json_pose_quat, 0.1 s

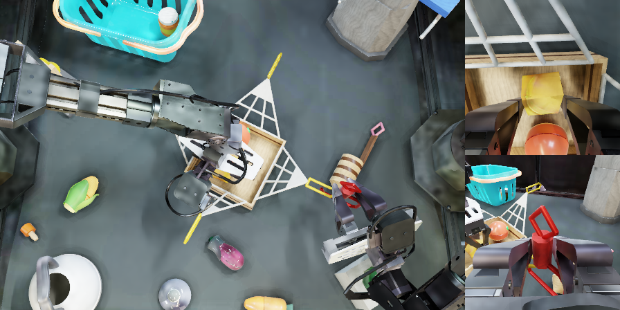R -88 -202 138, 92 32 -23, 33 -95 -1, 18. L -4 -2 17, 0 0 -100, 50 87 0, 40. Camera -242 -14 848, 29 0 -96, 0 -100 0
{"right": {"position": [-0.088, -0.202, 0.138], "rotation": [0.106, -0.774, -0.127, -0.611], "gripper": 0.018}, "left": {"position": [-0.004, -0.002, 0.017], "rotation": [0.000, 0.258, 0.966, -0.001], "gripper": 0.040}}

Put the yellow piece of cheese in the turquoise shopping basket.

{"right": {"rotation": [0.105, -0.774, -0.127, -0.611], "gripper": 0.000}, "left": {"position": [-0.003, -0.002, 0.021], "rotation": [0.002, 0.261, 0.965, -0.002], "gripper": 0.000}}
